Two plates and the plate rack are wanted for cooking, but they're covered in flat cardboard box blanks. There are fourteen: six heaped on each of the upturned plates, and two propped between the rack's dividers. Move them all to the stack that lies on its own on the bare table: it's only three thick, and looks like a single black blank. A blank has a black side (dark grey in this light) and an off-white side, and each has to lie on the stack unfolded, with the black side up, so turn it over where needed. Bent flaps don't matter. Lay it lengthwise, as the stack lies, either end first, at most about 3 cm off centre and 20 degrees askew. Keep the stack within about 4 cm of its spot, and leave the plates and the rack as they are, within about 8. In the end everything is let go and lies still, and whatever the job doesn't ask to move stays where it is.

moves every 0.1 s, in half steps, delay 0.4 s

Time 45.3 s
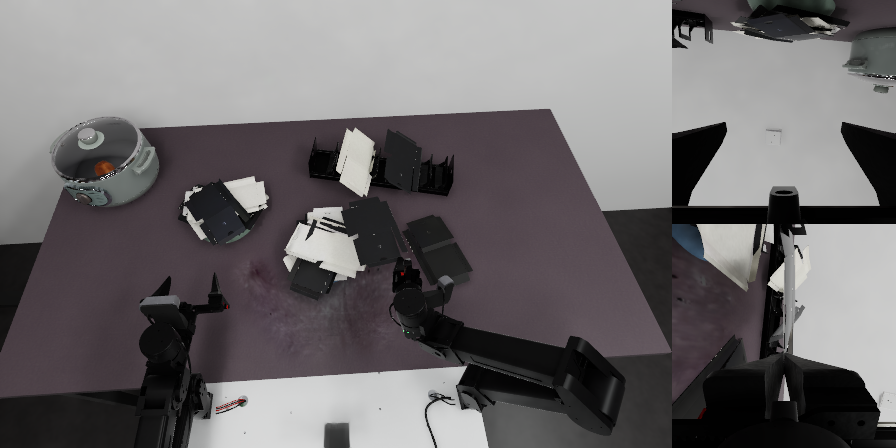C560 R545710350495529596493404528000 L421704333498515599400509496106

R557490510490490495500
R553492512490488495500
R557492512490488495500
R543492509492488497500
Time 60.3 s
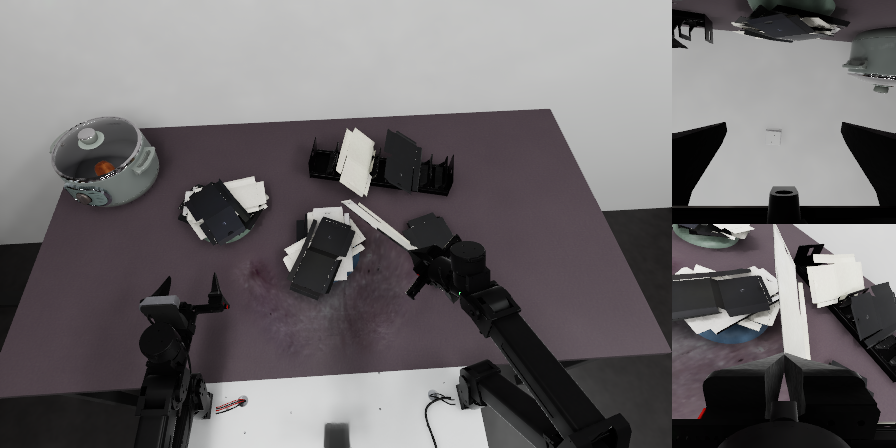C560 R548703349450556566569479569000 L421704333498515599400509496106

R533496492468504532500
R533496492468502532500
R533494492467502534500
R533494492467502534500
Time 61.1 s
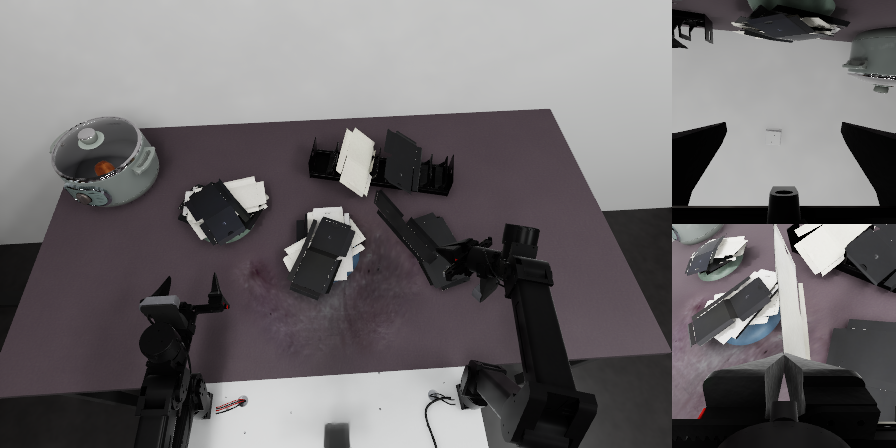C560 R564701350434557549573534559000 L421704333498515599400509496106

R531498492469506536500
R533502494469506536500
R534506497469508536500
R536520497467508538500
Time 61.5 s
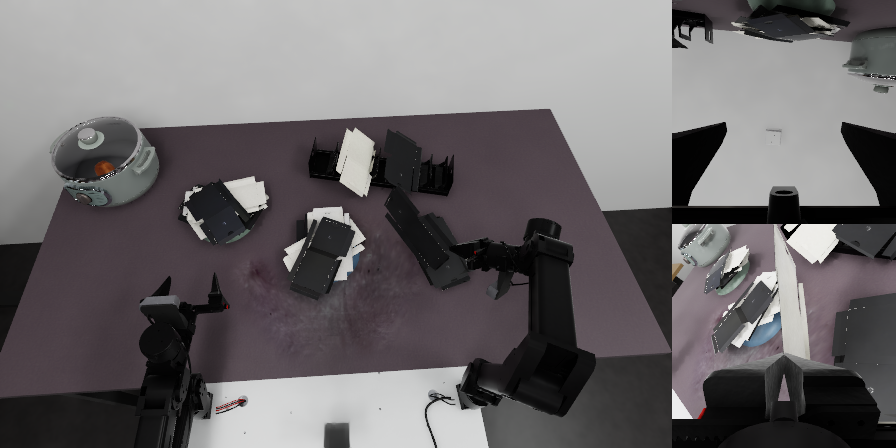C560 R572701350426553542567557547000 L421704333498515599400509496106

R536530497467508538500
R534542501476506530500
R530550502484506521500
R520536503491504515500
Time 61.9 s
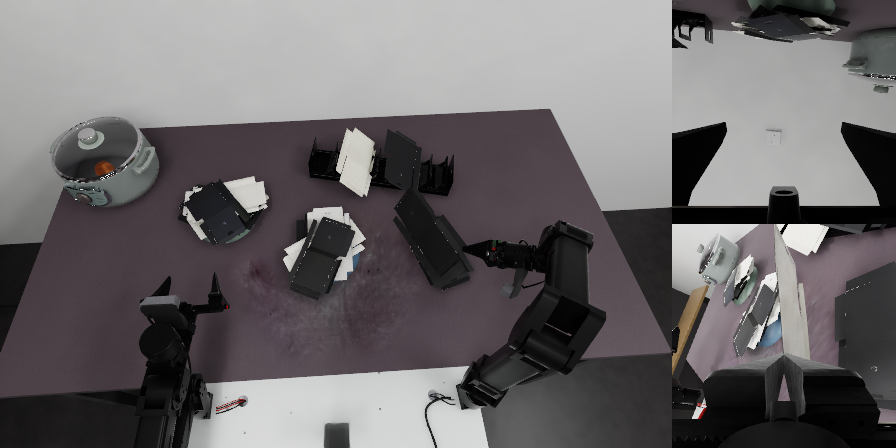C560 R581704351418545537556576532000 L421704333498515599400509496106

R520536505493502510500
R521544508495502508500
R525548508496502506500
R525546508496502506500
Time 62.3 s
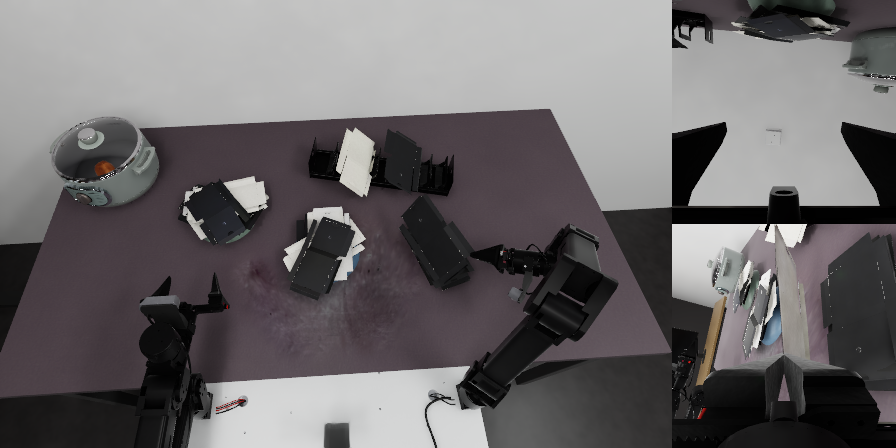C560 R587714352414539535547585522000 L421704333498515599400509496106

R521540508496500506500
R516534503494500504500
R512528501494500504500
R506516496494500506500
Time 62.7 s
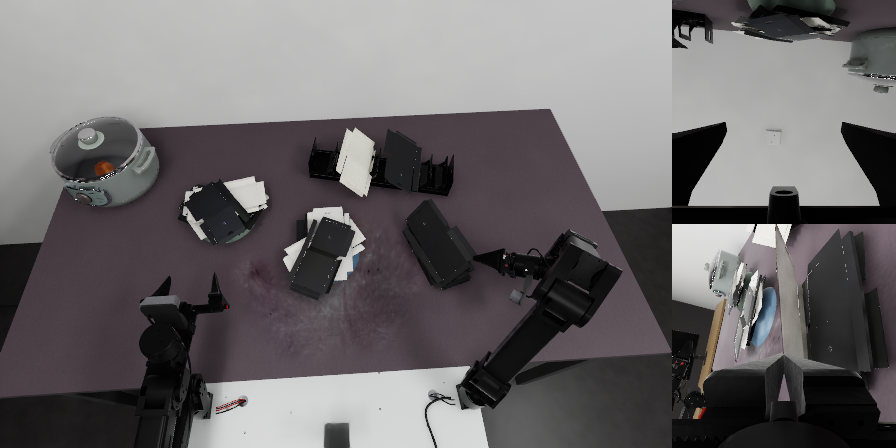C560 R593723354414537535546586522000 L421704333498515599400509496106

R504514496494500506500
R504514496494500506500
R504514494492502505500
R504514494492502505500
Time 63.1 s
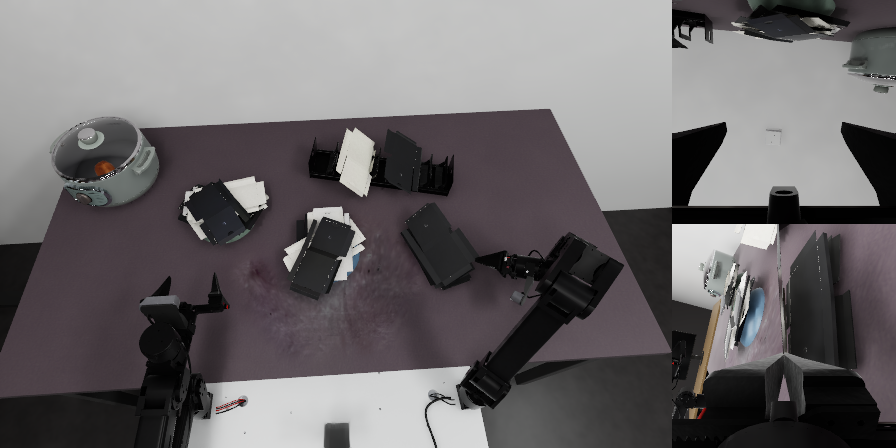C560 R596729356414537535546586522000 L421704333498515599400509496106

R502514494494500506500
R502514496494500506500
R502512494494500506500
R500506494492502505500
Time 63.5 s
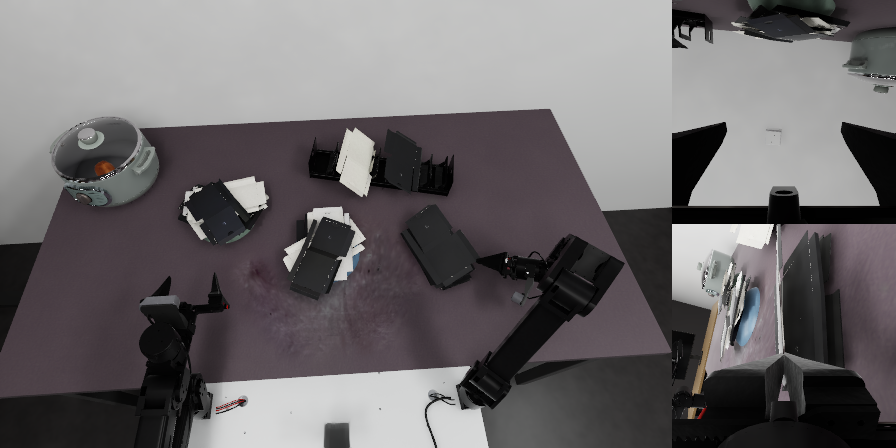C560 R597731356414537535547585523000 L421704333498515599400509496106

R496502494492502505500
R494500494492500505500
R495498492491500507500
R495498492491500507500
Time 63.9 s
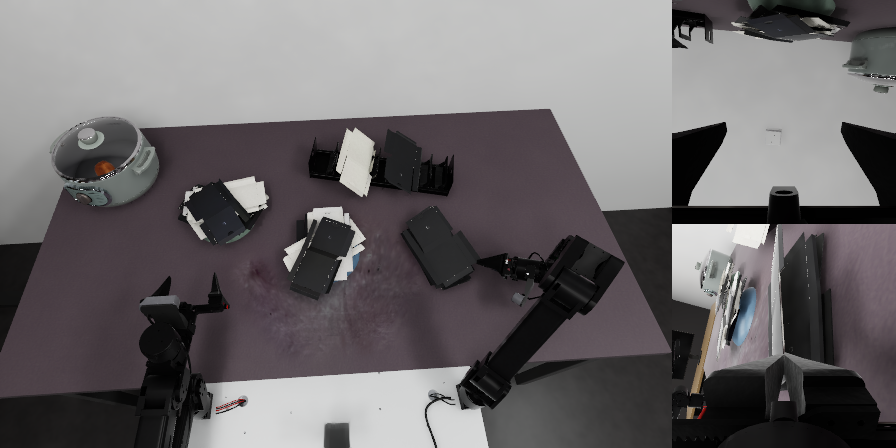C560 R598733357414537535547585523000 L421704333498515599400509496106

R495498492491502507500
R494498494494502506500
R496498496496502504500
hold
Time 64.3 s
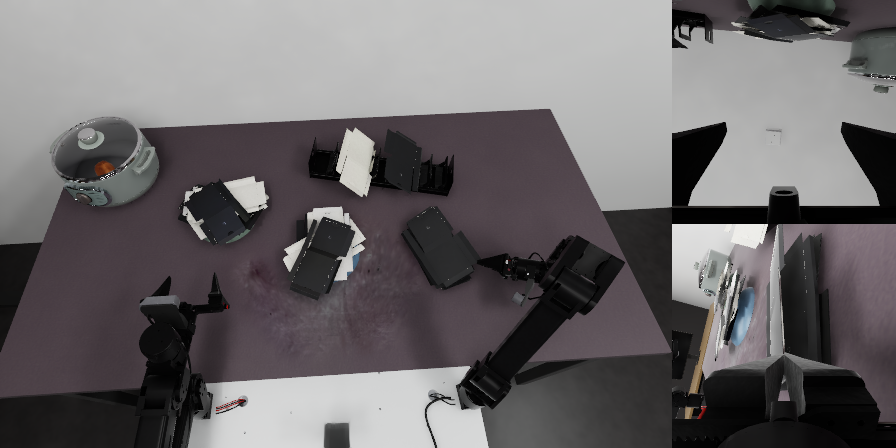C560 R598733356414537535546586522000 L421704333498515599400509496106

hold
hold
hold
hold
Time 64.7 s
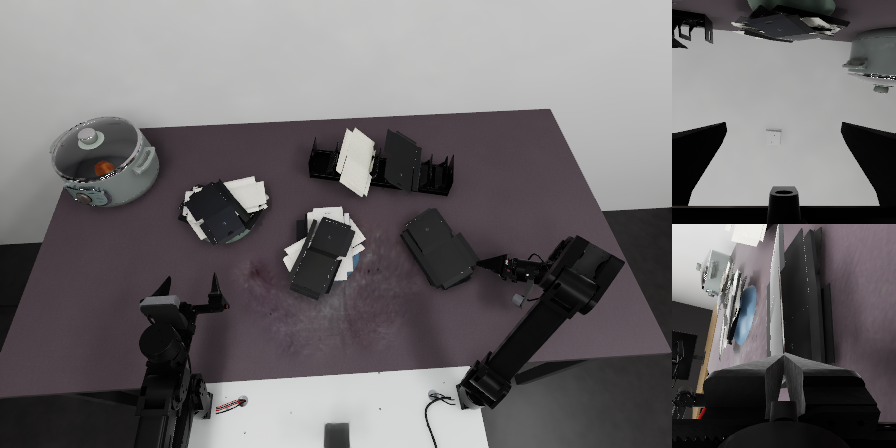C560 R598733356414537534545587520000 L421704333498515599400509496106

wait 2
R502498502500500500540
R502498502500500500540
R517498509500500500533
R531496514500500500513
R525500508
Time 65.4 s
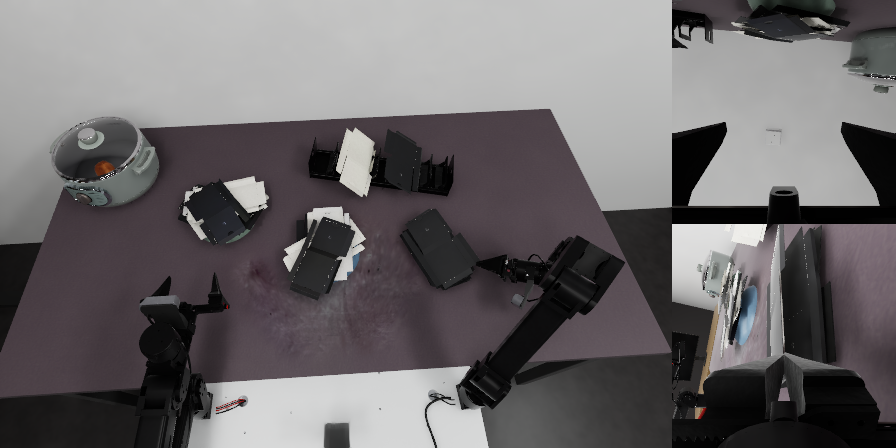C560 R598733356414537534545587519011 L421704333498515599400509496106

R520476500
R522450496
R516460495
R505484492
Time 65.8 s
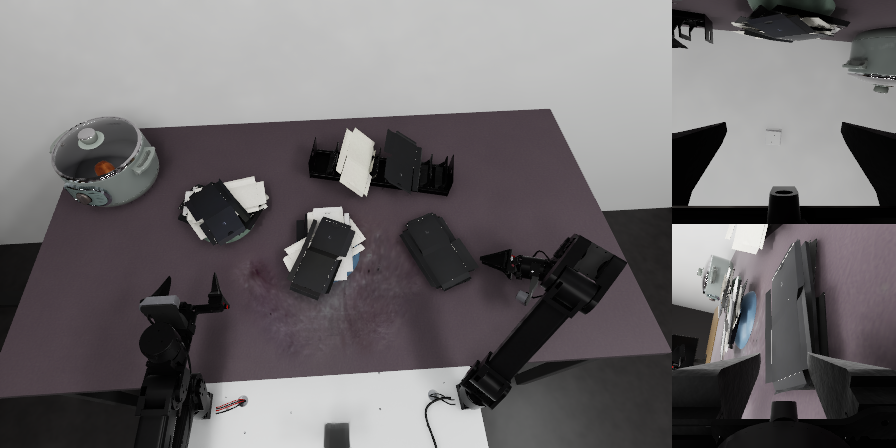C560 R602732358414536536545587519044 L421704333498515599400509496106

R498502496
R498504496
R498504496
R498504496
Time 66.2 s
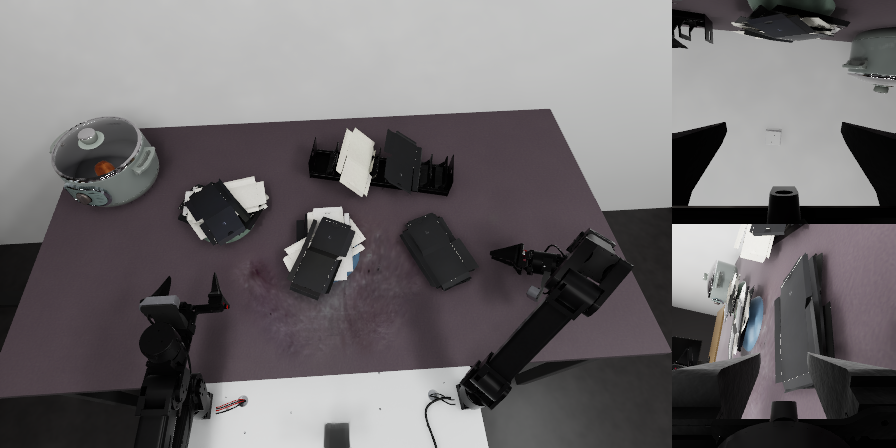C560 R605725358414536536544588519044 L421704333498515599400509496106

hold
hold
hold
hold
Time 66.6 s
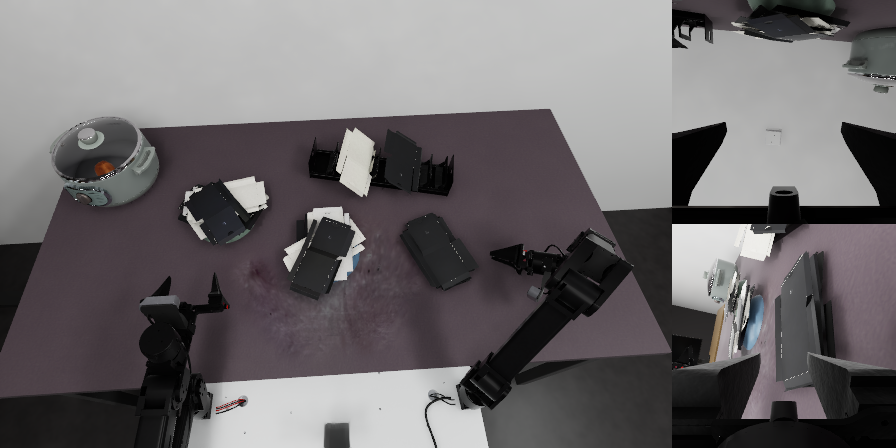C560 R605725358414536535545587519044 L421704333498515599400509496106

R470504494509496489510
R443508488516492475510
R458504495514494477506
R460506497514494475506
R449512488516494471506
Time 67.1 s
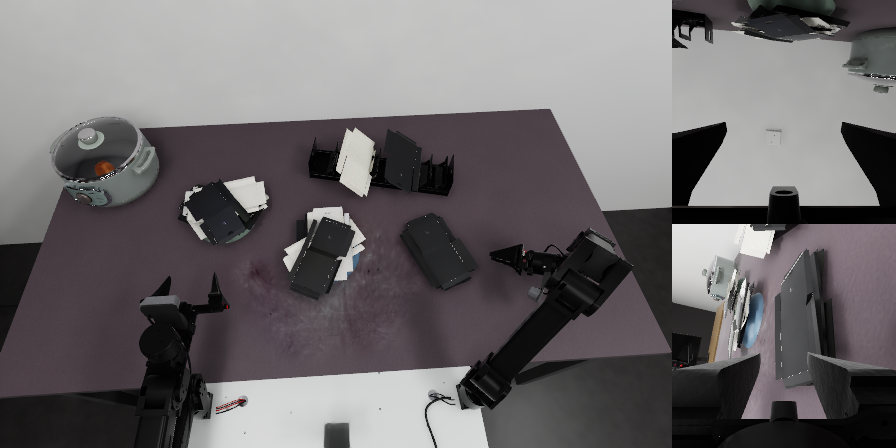C560 R603726356414537535546587520048 L421704333498515599400509496106

R458506493514494477500
R460508497516496475500
R449512490518496469500
R462506497516496475500
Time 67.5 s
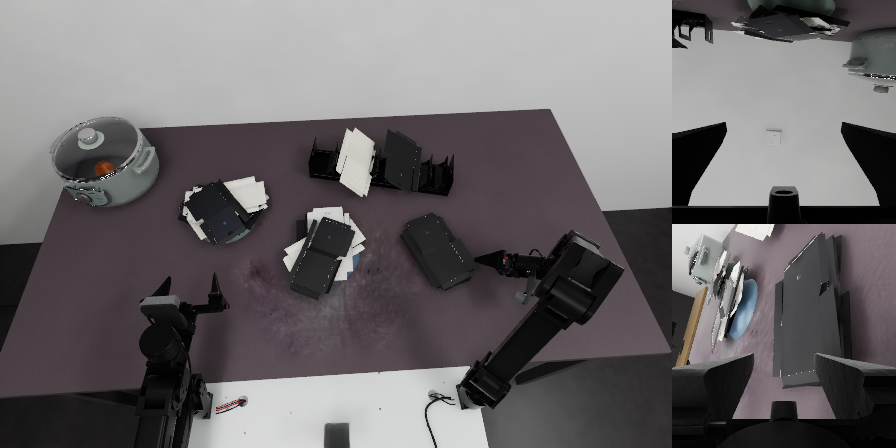C560 R591727353419548533557576531058 L421704333498515599400509496106

R464506501518496475500
R450512494518494469500
R462504499516496477500
R466504501518498475500
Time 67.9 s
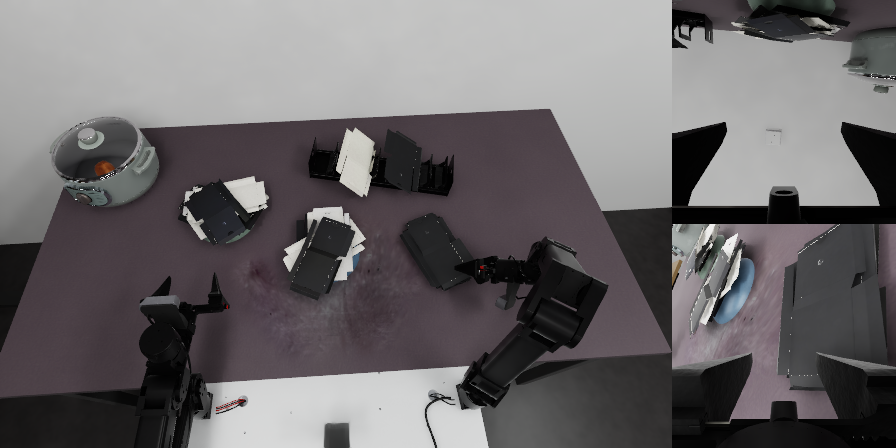C560 R582728351425557534566563541059 L421704333498515599400509496106

R452508496522496470500
R436504495527492464500
R438504501529494464500
R440504503529496464500
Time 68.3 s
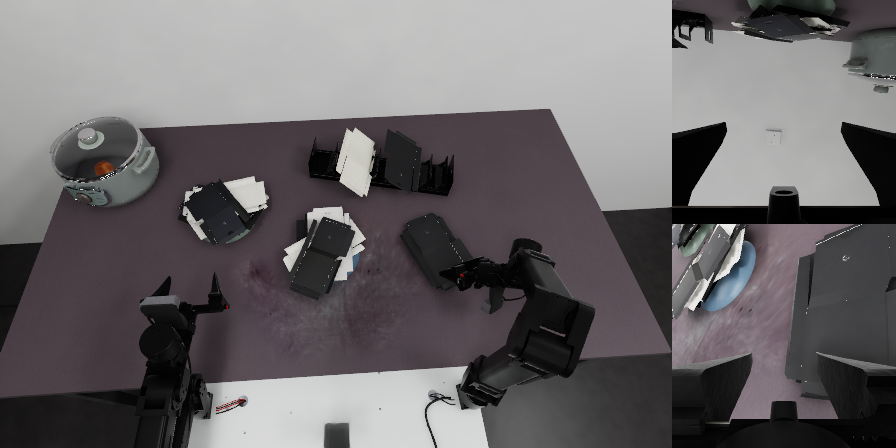C560 R573730348433565535573549548059 L421704333498515599400509496106

R438502503531496464500
R437496505531498466500
R435492505532498468500
R463490511523502482500
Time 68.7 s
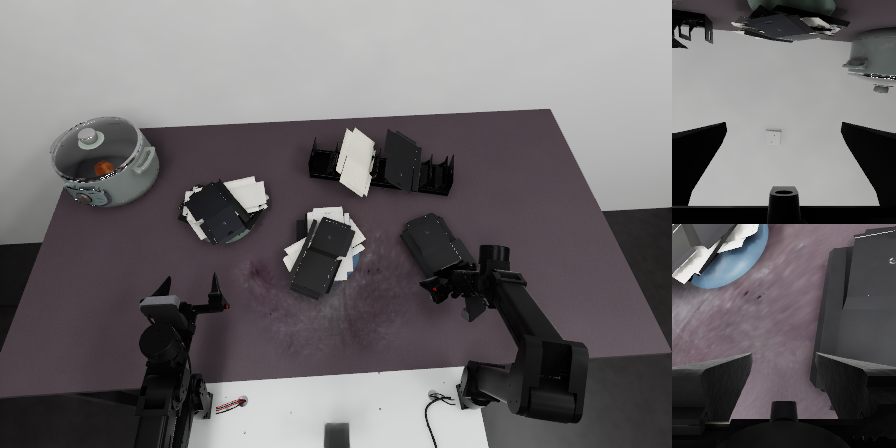C560 R559733343446575538576525560059 L421704333498515599400509496106

R463488511525502482500
R443488506528498476500
R455488509523498484500
R457484511525500484500
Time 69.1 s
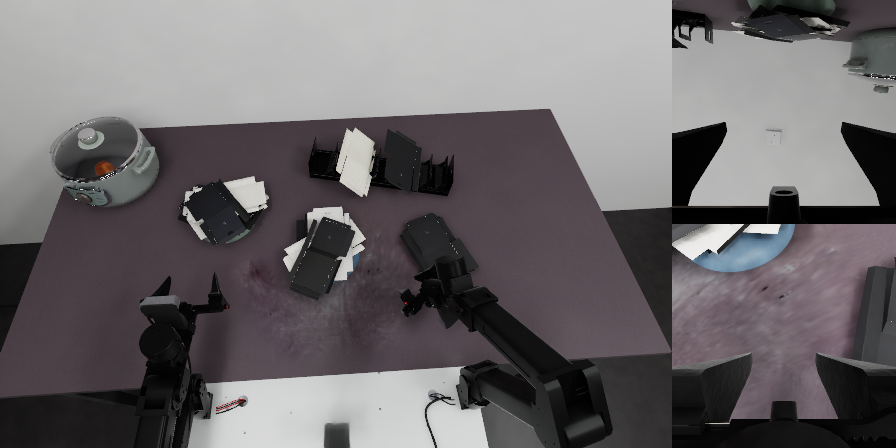C560 R547735340459579546575500566059 L421704333498515599400509496106

R439482505530496478500
R451480506523498488500
R453480509523500486500
R438482503526498480500
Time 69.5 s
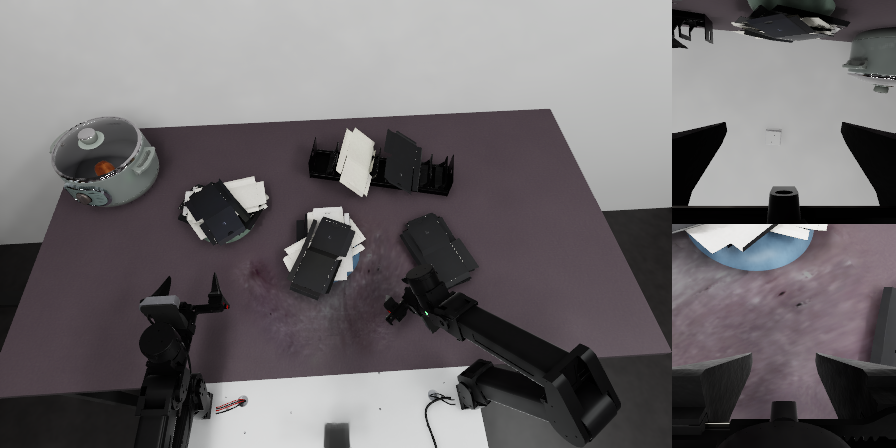C560 R540737339471580553571481568059 L421704333498515599400509496106

R450484502521498488500
R452486502521498486500
R438488499526496478500
R450486498519496487500
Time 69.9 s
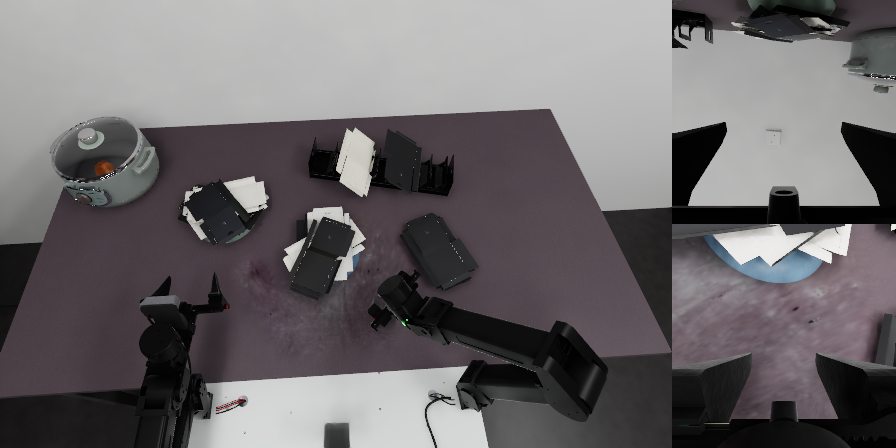C560 R529737337480577561562462569059 L421704333498515599400509496106

R454486499521498486500
R440488496524496480500
R450490496519496487500
R452492496519498485500
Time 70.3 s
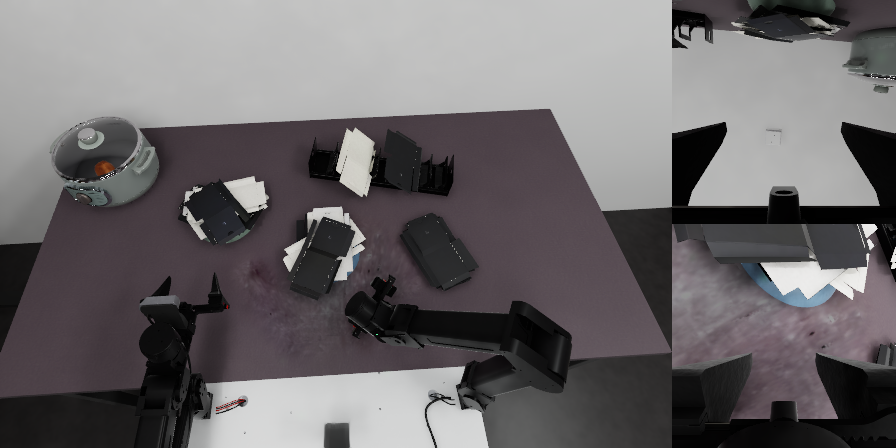C560 R519737335487572568552447567059 L421704333498515599400509496106

R438492495522496478500
R450492492517496485500
R460492495517496485500
R456494497517496483500
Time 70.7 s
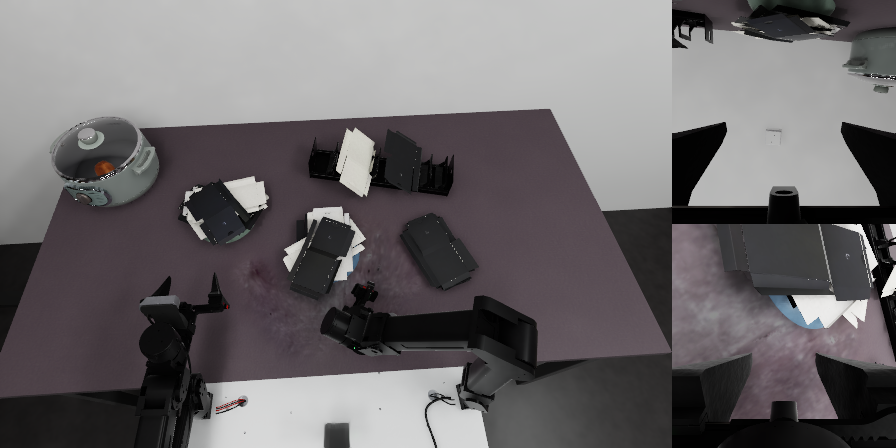C560 R511737333495566575542433562059 L421704333498515599400509496106

R450496492517496483500
R472494498513498491500
R480494499511498493500
R476494498511498493500
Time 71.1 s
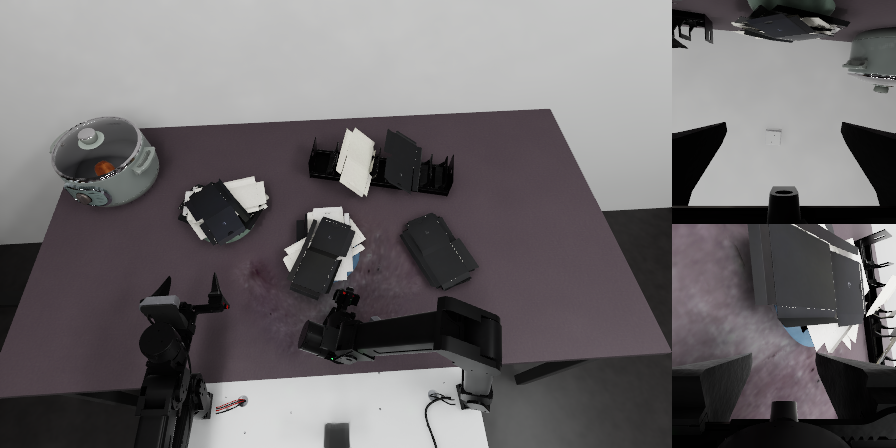C560 R501737331499559581529423557059 L421704333498515599400509496106

R474496498511498493500
R478496498509498493500
R480494500508498495500
R482494499508498497500
